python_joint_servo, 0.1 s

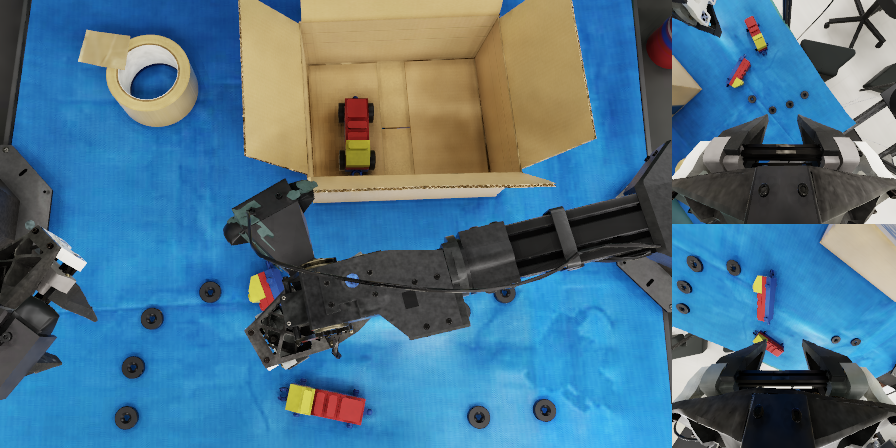R joints 14 30 -22 0 82 72, -121 11 132, 0 0 -100, 53 -85 -1, 56. L joints -35 -37 47 0 52 0, -150 260 190, -27 -38 -88, -81 58 -1, 43. Camera -162 14 789, 21 -2 -98, 2 -100 2
right.servo_j([0.245, 0.520, -0.382, 0.004, 1.431, 1.258])
right.gripper.move(0.056)
left.servo_j([-0.619, -0.652, 0.822, 0.004, 0.907, 0.001])
left.gripper.move(0.043)

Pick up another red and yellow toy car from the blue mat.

right.servo_j([0.246, 0.736, -0.599, 0.007, 1.458, 1.403])
left.gripper.move(0.044)
